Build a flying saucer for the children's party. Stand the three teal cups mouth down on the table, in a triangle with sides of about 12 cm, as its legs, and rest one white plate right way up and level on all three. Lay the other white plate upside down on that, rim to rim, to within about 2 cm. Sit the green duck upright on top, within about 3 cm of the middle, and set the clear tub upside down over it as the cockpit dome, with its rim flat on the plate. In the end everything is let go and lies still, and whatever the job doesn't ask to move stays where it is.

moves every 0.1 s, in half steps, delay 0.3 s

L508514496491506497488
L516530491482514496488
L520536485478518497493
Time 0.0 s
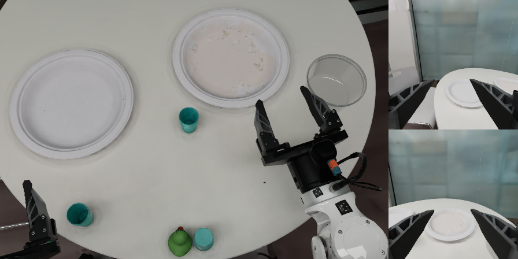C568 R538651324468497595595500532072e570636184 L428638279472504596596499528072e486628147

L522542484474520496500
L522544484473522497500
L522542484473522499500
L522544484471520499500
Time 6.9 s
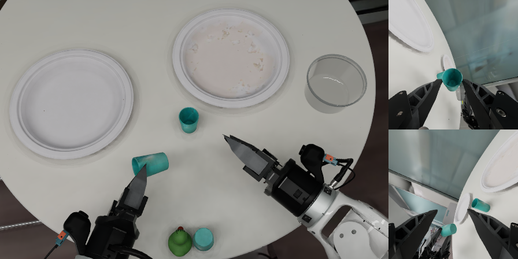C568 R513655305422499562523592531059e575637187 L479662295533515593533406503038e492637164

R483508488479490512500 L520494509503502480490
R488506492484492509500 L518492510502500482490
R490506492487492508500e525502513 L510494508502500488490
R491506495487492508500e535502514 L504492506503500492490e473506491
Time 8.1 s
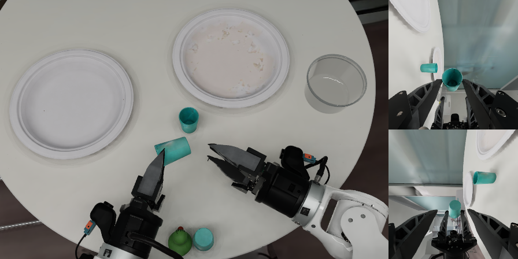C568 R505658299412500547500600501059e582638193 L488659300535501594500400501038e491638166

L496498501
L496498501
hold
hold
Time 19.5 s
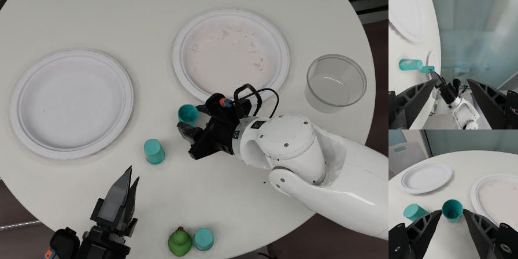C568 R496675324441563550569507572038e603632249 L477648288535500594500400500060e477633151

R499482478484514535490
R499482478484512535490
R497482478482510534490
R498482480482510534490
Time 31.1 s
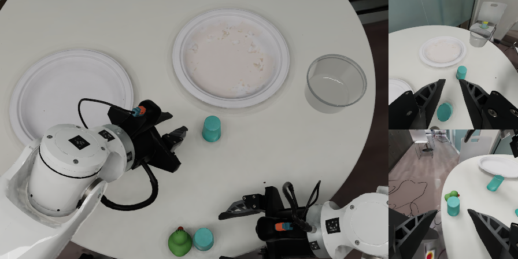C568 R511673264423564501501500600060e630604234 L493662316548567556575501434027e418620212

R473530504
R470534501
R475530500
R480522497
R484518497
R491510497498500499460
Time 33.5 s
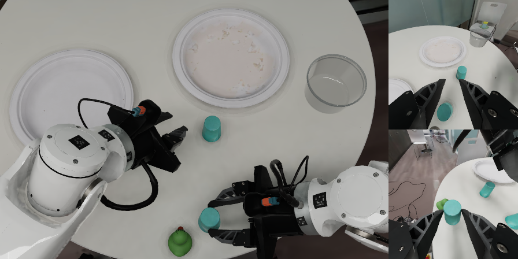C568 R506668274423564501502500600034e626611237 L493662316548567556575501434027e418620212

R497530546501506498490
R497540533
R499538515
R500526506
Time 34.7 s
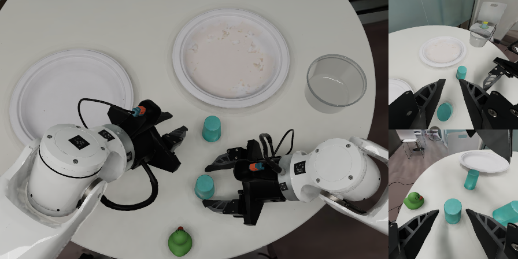C568 R505681289424565507509500600054e619621240 L493662316548567556575501434027e418620212

hold
R520472498
R540446499
R560434522504500499470
R569434540508502501470
R550466546524504497482e528454486
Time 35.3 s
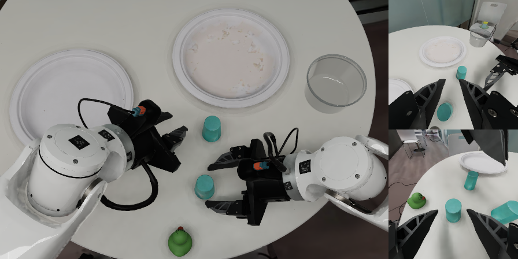C568 R507677289424564506509500600056e621618240 L493662316548567556575501434027e418620212

R528500541535506495500e511486479
R515514532534506494500
R516514533535506491500
R515514532535506489500
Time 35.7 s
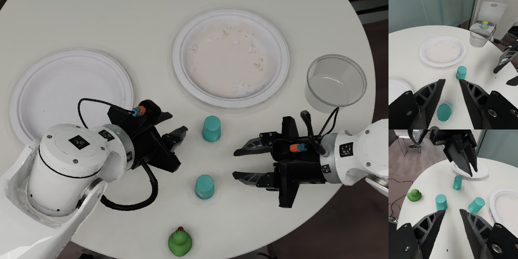C568 R518668297425564516510487599027e629606239 L493662316548567556575501434027e418620212

R516516528532506485500
R515516530530506485500
R513516530531506483500
R513514532530508480500
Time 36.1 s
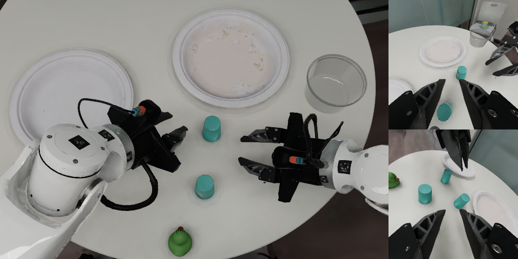C568 R521670304430562534513464592027e629606236 L493662316548567556575501434027e418620212

R513512532528508478500
R513512532529506476500
R513512532527506475500
R515514532523508474500
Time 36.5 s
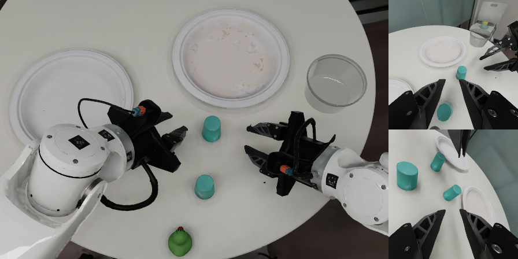C568 R525673312442561554510440579027e628609236 L493662316548567556575501434027e418620212

R513514532522508473500
R506510519512504483500
R506508515507504485500
R511508518510506482500
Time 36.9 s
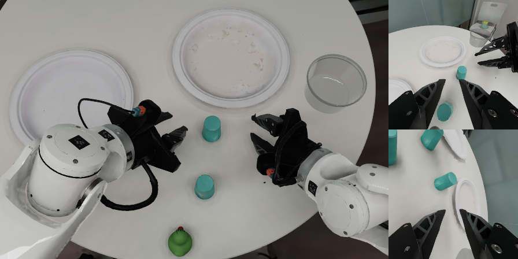C568 R529676319457559568500424565027e625614237 L493662316548567556575501434027e418620212

R505508516510504484500
R504508512506502487500
R506506513504504489500
R506508513504504487500e484520499
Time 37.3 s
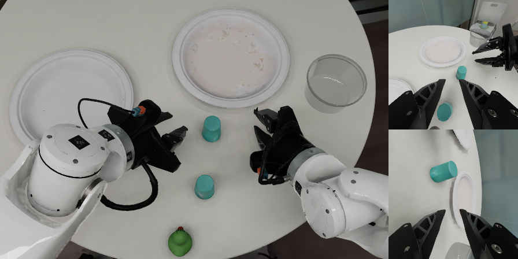C568 R530677323465558574494420560027e622617239 L493662316548567556575501434027e418620212

R504506512506502487500e482522496
R506506513504504489500
R506504508503504492500
hold
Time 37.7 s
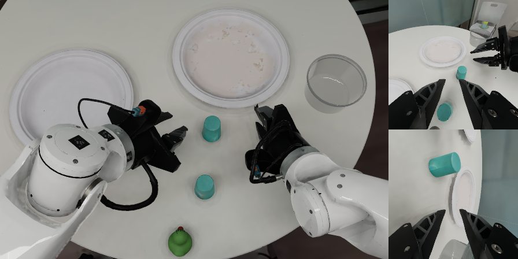C568 R531678326473557577486418556027e619620241 L493662316548567556575501434027e418620212

hold
hold
hold
R496520518
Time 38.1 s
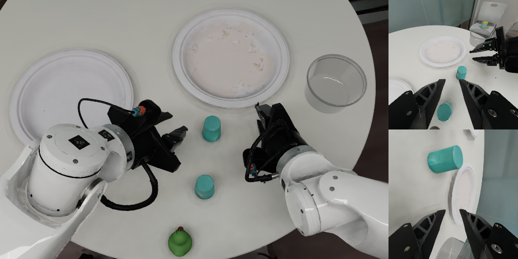C568 R532679327477557579484418555027e617623241 L493662316548567556575501434027e418620212

R490538537
R489530545
R489514545
R490504535e478520503
R494502523e482516496
R501500511500500500474
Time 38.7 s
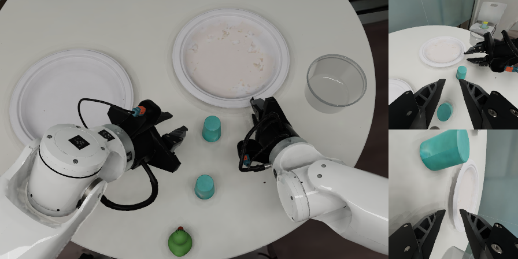C568 R530684334477557579484418555027e613626243 L493662316548567556575501434027e418620212

R503500505500500500474
R501498503500500500487
R502500501500500500493
R502500501500500500493
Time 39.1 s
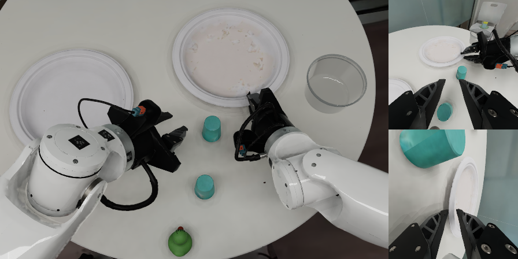C568 R529684338477557579484418555011e610629244 L493662316548567556575501434027e418620212

R502500501500500500493
R502490501509500503493
R499480502521500507493
R499472497528500510493
R499468496532500511495
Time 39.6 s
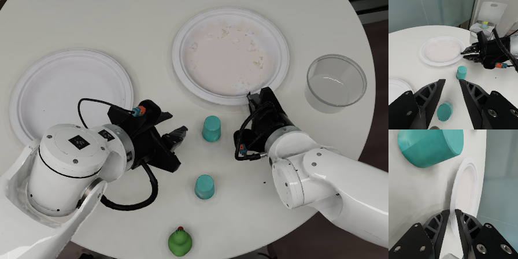C568 R529684338476556580484417553008e610629243 L493662316548567556575501434027e418620212

R501460492535500510500
R500450487535502510500e491516453
R497448484528500510500e493514458
R497448484525500508500
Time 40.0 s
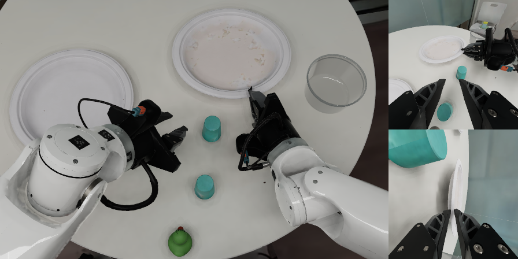C568 R528676338473535590490406533004e610630237 L493662316548567556575501434027e418620212

R499466491515500505500
R499490496
hold
hold
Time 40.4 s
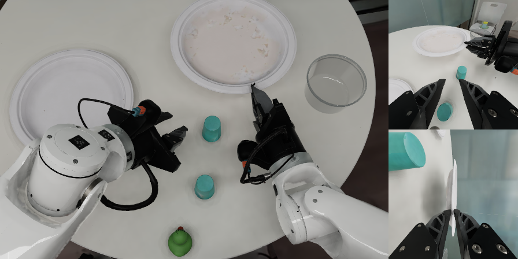C568 R528666336472515595495401514003e609632230 L493662316548567556575501434027e418620212

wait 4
R494496479500498500499 L477504494508506507500
R490492461500494500499 L453508489514512515500
R484490442501490498499 L436514483518516521500
R481490430501488498499 L436512483522518522500
R485494449498492499499 L456512485514512515500
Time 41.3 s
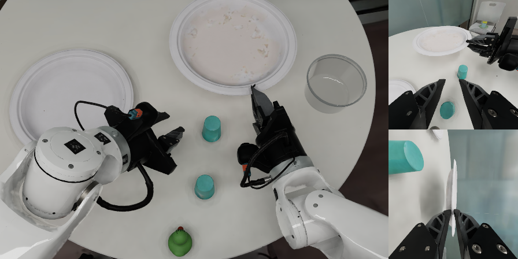C568 R527665333471514595496401513003e610632228 L490662315548567557573506432027e416618211

R487496449498492499499 L458510486513510517500
R484492440501490498499e515486467 L444510484518514521500
R487498449500492500499e508490469 L454510487511512516500
R489500450498492499499 L454512487511512516500
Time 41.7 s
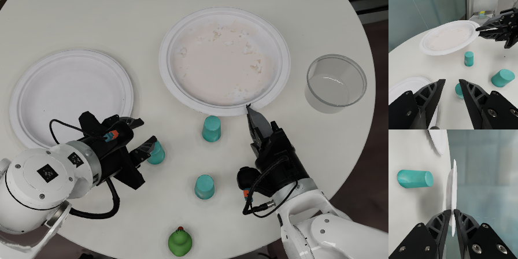C568 R524663322465514593495401513003e614628224 L479664312545565561564524427027e410611204

R486496441500490500499 L441512487518514521500
R487498449500492500499 L450514485513508517500
R488502447500492500499 L454518485511510518500
R486502436501490498499 L444518484516514522500
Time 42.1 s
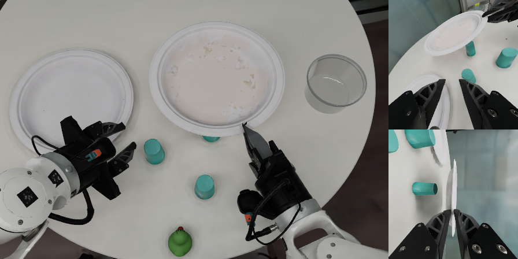C568 R522661313460513591494401512003e616626220 L471665310543564564554539425027e406606200

R488508447499492497499e505490472 L452516486511508516500
R487506449500492500499e503490472 L452518486511508518500
R486508441500490500499 L442520483515514524500
R487508449498490499499 L450520485511510518500
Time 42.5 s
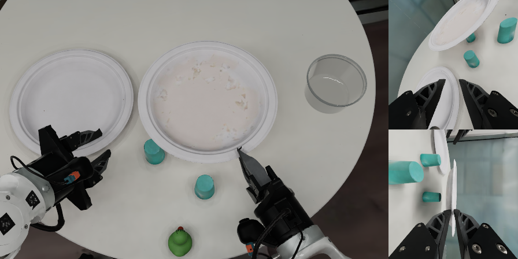C568 R519661300453513587493401511003e619623217 L458668307539562568539556427027e404600193

R487508449498492499499 L450520485511508518500
R484506440500490500499 L440520484515512526500
R487510451498492499499 L451522484508508520500e500496481
R493514470e496498480 L454520485509508518500e502500482
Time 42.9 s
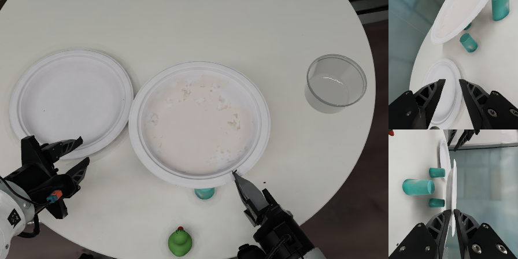C568 R516662290448513585493401511003e620621213 L449670305536561571525567430027e402597189

R495518477501496498499e494502481 L441520487515512524500
R499516485 L448520487510508520500
R500514494 L450522485508508520500
R499512497 L442522483512512527500
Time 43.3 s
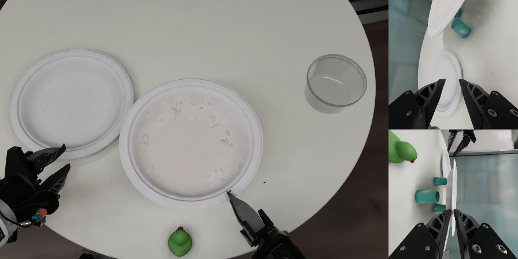C568 R514664282444513582492401511003e620620210 L439673302532559574508576436027e402595186

R499510497 L451522484506506519500
R499510497 L466518487504504514500
R499512497 L465514490508508515500
R498510499500500500530 L473512491503504509500
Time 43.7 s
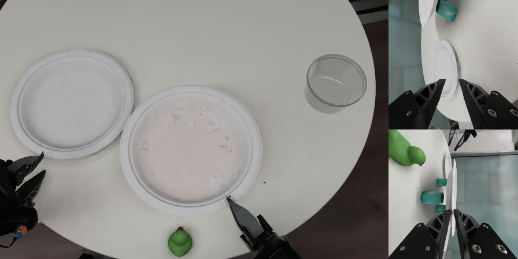C568 R514666281444513582492401511003e619620209 L428677300528558577490581442027e402593184

R498504499500500500530 L487508494
R499502497500498500521 L501504496
L501504496
L501504496
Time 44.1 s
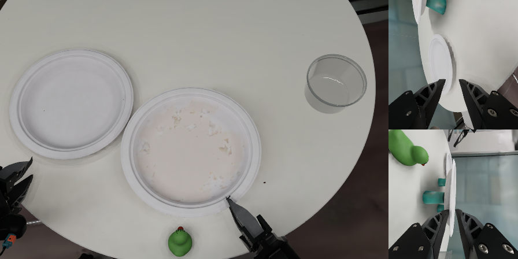C568 R514668281444513582492401510019e619621208 L422679299526557578482582446027e402593183

hold
hold
R513502481
R525502464
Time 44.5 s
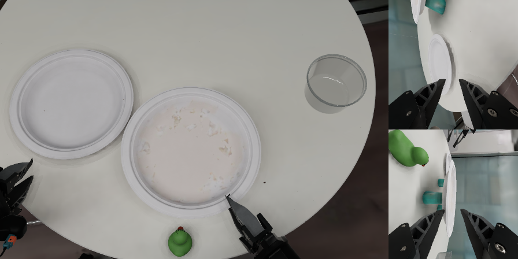C568 R514668281444513582492401510031e619620208 L422679298526557578482582445027e402593183

R540490475
R546476496
R540470507
R528478503
R521480507
